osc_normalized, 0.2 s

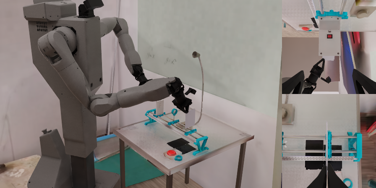R 691 46 236, 28 40 -88, 81 -58 0, 2. L 395 304 232, 70 -51 -51, 59 81 0, 72. Camera 994 -1602 950, -31 89 -34, 94 33 0

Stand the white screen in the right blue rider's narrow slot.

[0.000, 0.008, -0.035, -0.004, -0.011, 0.004, 0.99, 0.000, 0.000, 0.000, 0.000, 0.000, 0.000, -0.63]
